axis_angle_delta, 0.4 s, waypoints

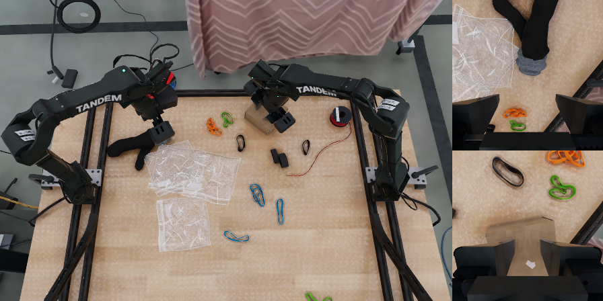R 255 -94 75, 12 24 -96, 75 62 24, 32. L 195 224 143, 11 -12 -99, 89 45 4, 79. Camera -276 23 1043, 38 0 -92, -1 -100 0

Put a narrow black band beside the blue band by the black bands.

right position: 0.0 0.0 0.8; gripper: 4.4
left position: 0.0 0.0 0.0; gripper: 8.0
